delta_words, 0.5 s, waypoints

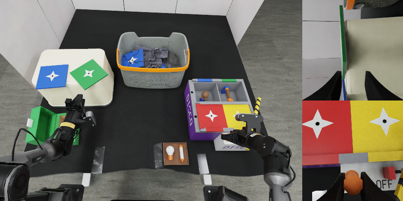R 354 672 236, 2 85 52, 100 0 -4, 17. L -285 654 378, 9 12 99, -1 99 -12, 28. Camera 857, 2 87 50, 100 -2 0

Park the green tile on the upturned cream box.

R left 1 down 31 near 1 tipnear 1 ccw 1 close 17 L open 1
